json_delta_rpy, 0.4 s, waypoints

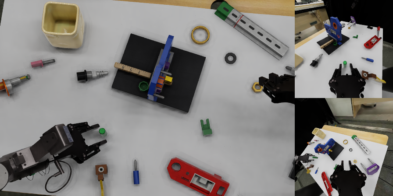R 402 -233 170, 45 55 -70, 47 -82 -35, 20. L 266 122 39, 45 -73 -51, -85 -53 0, 33. Camera 149 -7 1087, 20 2 -98, 10 -99 0

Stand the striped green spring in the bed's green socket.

{"right": {"position": {"x": 0.2, "y": -0.2, "z": 0.0}, "rotation": {"roll": 0.2, "pitch": 0.1, "yaw": -0.1}}, "left": {"position": {"x": 7.1, "y": -6.5, "z": -3.6}, "rotation": {"roll": 0.1, "pitch": -0.4, "yaw": 0.2}, "grip": 0.00}}
